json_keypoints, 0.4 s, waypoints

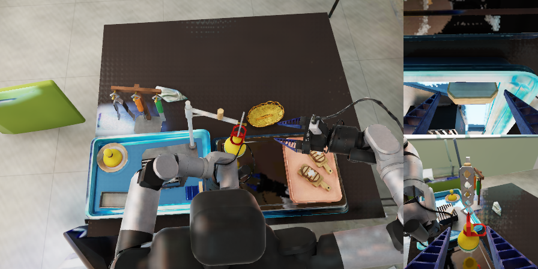R 389 -249 417, 34 91 -24, 94 -35 1, 54. L 288 14 69, 0 27 -96, -100 0 0, 97. Camera 6 25 1356, 38 -2 -92, -7 -100 -1
{"right": {"points": [348.6, -358.4, 445.5, 354.2, -236.4, 416.2, 424.0, -262.1, 416.8]}, "left": {"points": [287.6, -19.1, 184.6, 228.8, 13.5, 69.2, 346.3, 13.8, 69.2]}}

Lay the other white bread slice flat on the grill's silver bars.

{"right": {"points": [348.6, -358.2, 445.8, 354.2, -236.2, 416.2, 424.1, -262.0, 416.9]}, "left": {"points": [287.0, -15.3, 168.5, 231.7, 17.2, 53.0, 342.3, 17.5, 53.0]}}
